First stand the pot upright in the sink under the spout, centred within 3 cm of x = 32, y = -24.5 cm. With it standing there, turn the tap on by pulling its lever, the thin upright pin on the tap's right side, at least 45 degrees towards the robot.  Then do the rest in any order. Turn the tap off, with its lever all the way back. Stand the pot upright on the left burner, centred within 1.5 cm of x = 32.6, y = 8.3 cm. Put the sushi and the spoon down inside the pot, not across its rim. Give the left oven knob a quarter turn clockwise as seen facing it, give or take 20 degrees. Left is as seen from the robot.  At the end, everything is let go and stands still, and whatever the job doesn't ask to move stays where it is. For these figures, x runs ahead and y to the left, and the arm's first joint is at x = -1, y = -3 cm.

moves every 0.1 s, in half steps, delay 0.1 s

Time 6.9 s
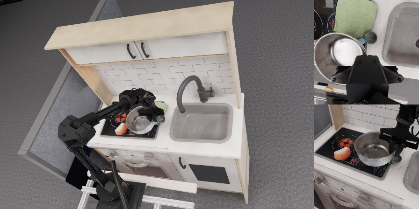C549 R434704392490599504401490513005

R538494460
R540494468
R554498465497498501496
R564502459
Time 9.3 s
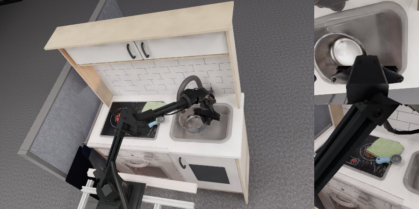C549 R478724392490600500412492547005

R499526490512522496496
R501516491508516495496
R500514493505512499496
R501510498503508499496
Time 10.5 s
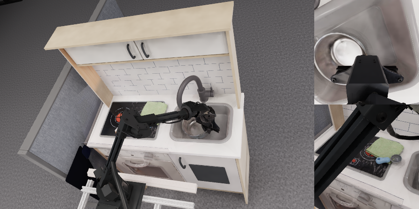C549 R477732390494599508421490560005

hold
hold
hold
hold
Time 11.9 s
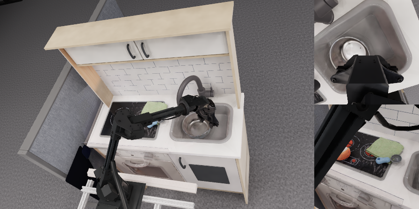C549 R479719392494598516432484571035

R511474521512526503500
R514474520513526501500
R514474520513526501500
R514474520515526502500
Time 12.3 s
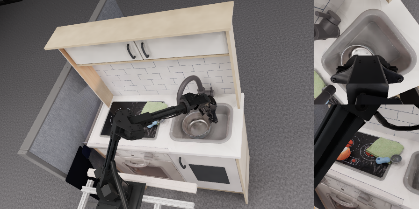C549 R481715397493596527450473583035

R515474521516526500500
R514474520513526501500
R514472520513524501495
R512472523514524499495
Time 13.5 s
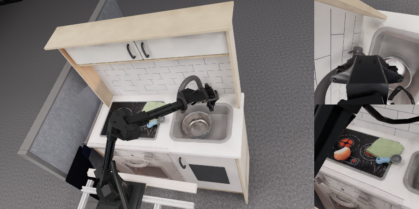C549 R488703409511585552504447585031

R507486535512520503495
R509492538511518502495
R506496536509512501500
R505498531505504499500
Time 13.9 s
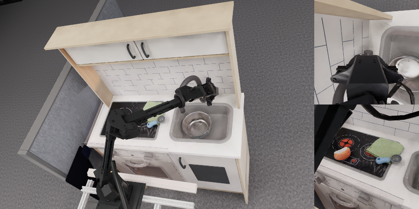C549 R490699415518580558517440578027

R501510526
R501512522501498498500
R502508520
R502506520503498499500
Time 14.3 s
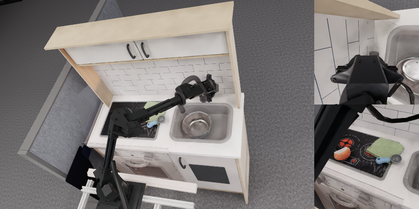C549 R491700418518579558518439577027

R500506519
R501506517
R499506513
R495504509
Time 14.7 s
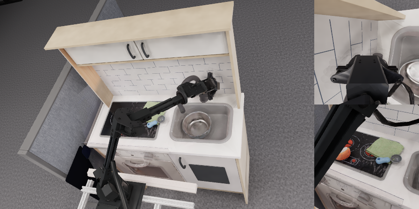C549 R492701420518578560518438576027

R495504504
R498502503
R497502505
R496504502
R498502503
R498502503
hold
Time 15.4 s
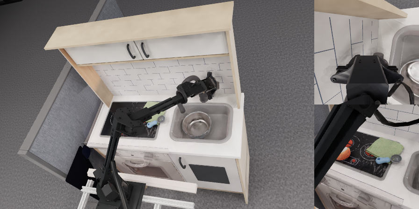C549 R491701421518578560518438576027

hold
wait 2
R498524496
R494552491497498501500
R497538477503500499500
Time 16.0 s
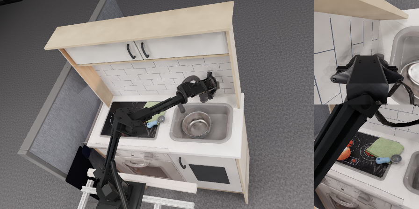C549 R491705421518578560516437576027

R501518463505504499500
R503504460509506496500
R500506453509504496500
R499514455508504498500
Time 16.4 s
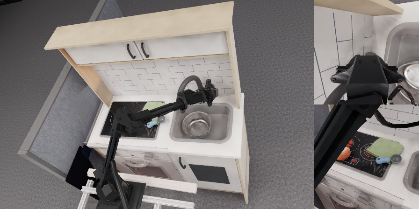C549 R489708418518574565514433573027

R501518461507504500500
R501514471504504500500
R503514476
R501514482501504498500
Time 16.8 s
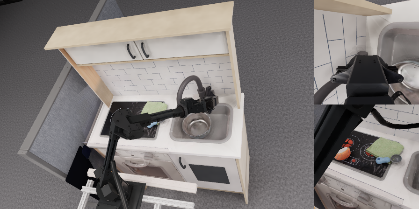C549 R488711414519571568514430570027

R501514482
R500516481502504501500
R500516484
R500516484502502501500
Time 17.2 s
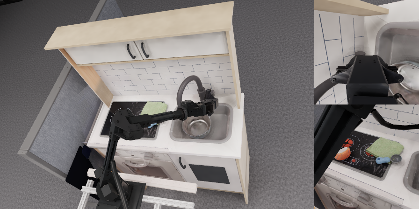C549 R488712413519569569514428568027

R501510487
R501508487
R502508489
R503508488
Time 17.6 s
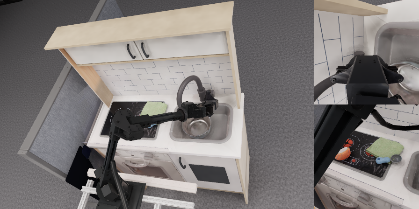C549 R487713412520569570513427567027

R502506489
R502508489
R503504490
R503502495
hold
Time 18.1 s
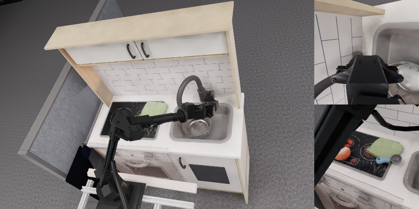C549 R488713411520569570514428568027

hold
hold
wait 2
R498496520503500499500
R495490539505500499500
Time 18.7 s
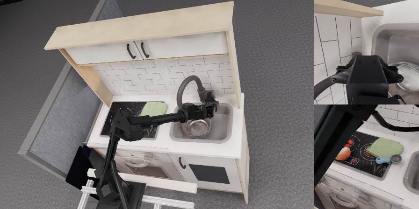C549 R488714411521569570515427567027

R495488544505498499500
R493488543505498499500
R493470535505496496500
R494454525503494495500
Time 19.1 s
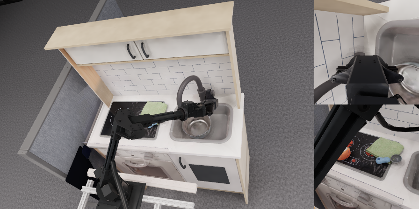C549 R487713416520568571515426566027

R496452521502496497500
R498456522
R501464526
R500468531501494498500
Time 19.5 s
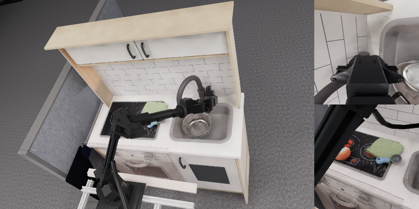C549 R488711417521568570518427566027

R497474528501494498500
R495482527501494498500
R495482527
R497480528502494497500
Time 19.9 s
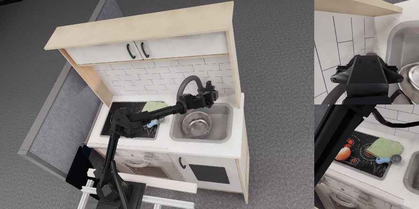C549 R490707420522568570516427566027

R496480530504494498500
R494486525
R492486521
R490488517
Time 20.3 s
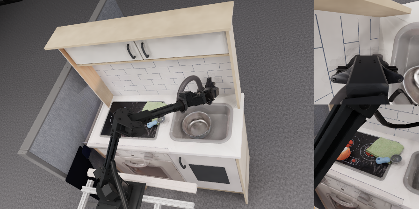C549 R491706422522567571516426565027

R489488514
R492488514
R491488515
R491490511
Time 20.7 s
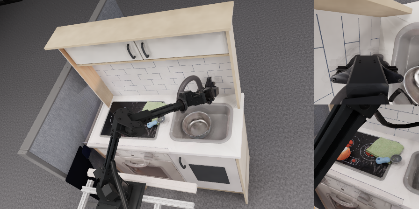C549 R490705422522567571515426565027

R492494509
R494496506
R495498504
R495500504
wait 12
R496468465487500502500
R489436430479498504500
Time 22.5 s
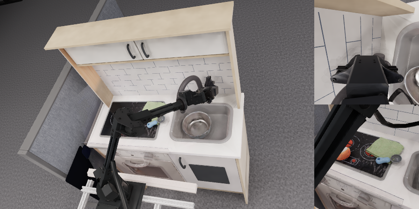C549 R487705423517571569516429569027

R499450420475490494500
R508486418475484492500
R505516421472482497500
R503524422469482497500
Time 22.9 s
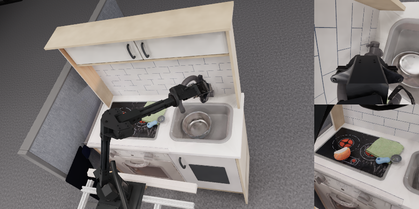C549 R482699413509582557502443582027

R502524424472482497500
R500524423472480497500
R500520423472480497505
R500516423472480497505
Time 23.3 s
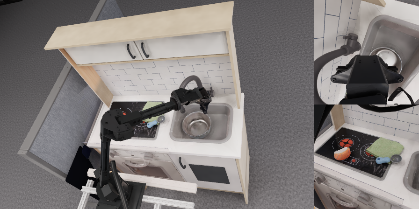C549 R479705401500592539485462591028

R489518421473480498505
R478518421473480498500
R463510433480482498500
R452504445488486497500
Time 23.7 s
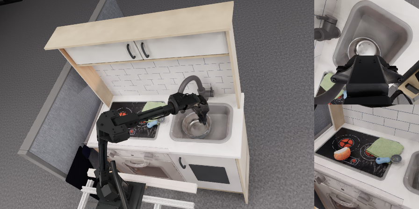C549 R472709390495598521469478593033

R450500451489486495500
R448496462491488495506
R446496470495490497506
R442498472495488497500
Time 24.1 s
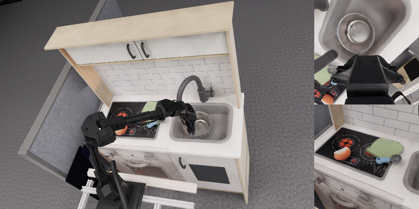C549 R456709382491599512460485590038

R469496479496494495500
R467496492496494495500
R452498502495492497500
R439500505494492499500
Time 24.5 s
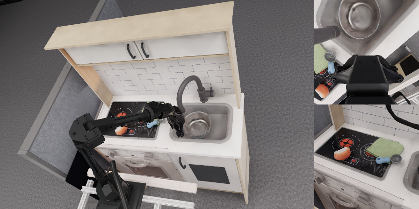C549 R447709382489599508454488588038

R466500503498494496500
R467498508498492496505
R454500514497492498505
R442500519496490500500
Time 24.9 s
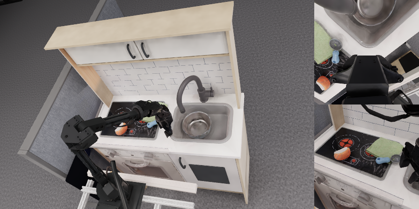C549 R436709385488599504448490585042

R463498510497492498500
R462498512497492498500
R453500516494492499500
R441502520494488499500
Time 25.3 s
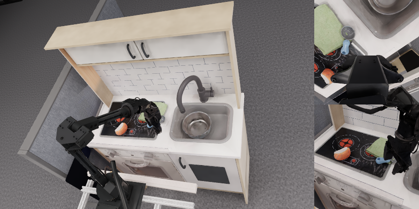C549 R424708390487599500442493581042

R463500510496492500500
R464500513496492500506
R454500521496492500506
R445500530496488500500
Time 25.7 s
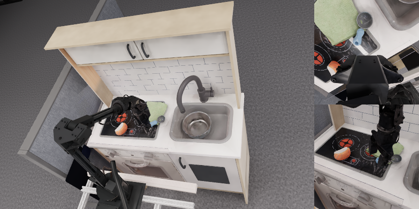C549 R414708393486599495437495578047

R464502518497492501500
R464502518497492501500
R453502523496494502500
R445502525495490504500
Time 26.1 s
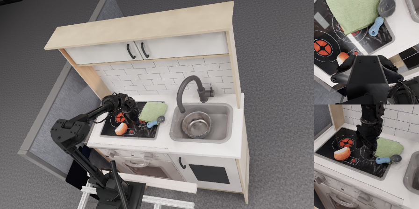C549 R404708398487599492432497573047

R461504518496494502500
R469508516497496501500
R472510516496498502500
R476510513496498502500
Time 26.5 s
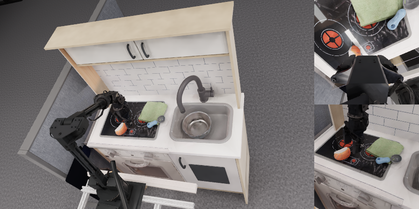C549 R395708401487598488427499568047

R482508510496498502500
R488506509
R492506509
R495504509499502502500
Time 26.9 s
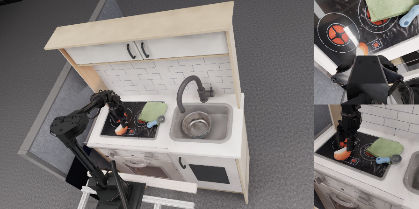C549 R390709403487598485425500566048

R497504510
R497506510
R496506507499502502500
R501506505
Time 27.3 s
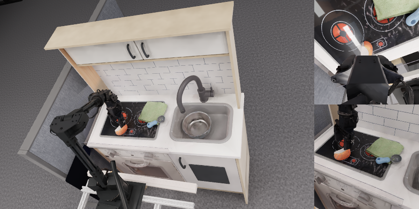C549 R387709404487598484423500564048

R507504504
R510504503502506501500
R511502502
R511504502499506502500
R508502502
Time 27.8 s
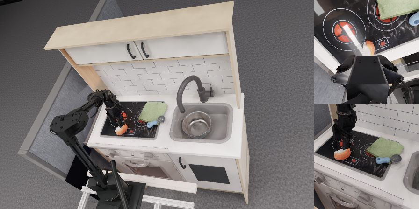C549 R387710404486598484423500564048

R506502501
R506500501
R503500502
hold
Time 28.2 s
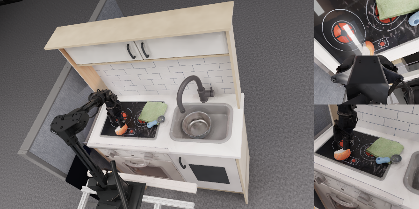C549 R387710404486598484424500565048

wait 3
R499518495
R498530492
R495532492
R495530490
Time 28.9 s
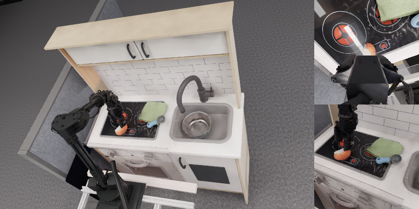C549 R387713405486598485425499566048

R495524492500498500500
R495520492
R496516495
R495518492
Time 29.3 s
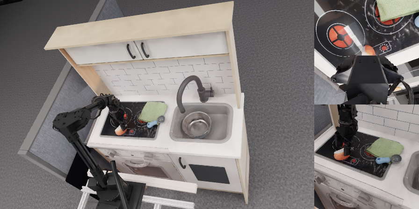C549 R387717404485598485425499567048

R497518493
R495516492
R496510495
R498504496
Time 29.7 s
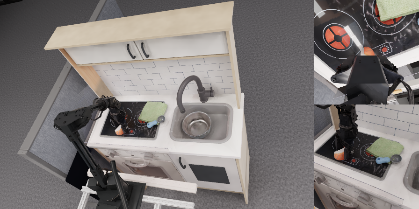C549 R387719403485598485426499567048

hold
R497502498
R497502498
hold
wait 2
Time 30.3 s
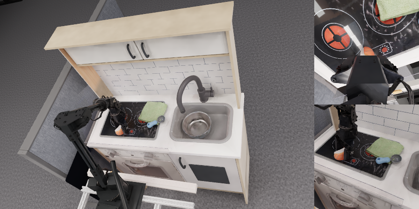C549 R387720403485598485425499566048

hold
hold
R500500500500498500460
R499500502501498498460
R500500500500500500466
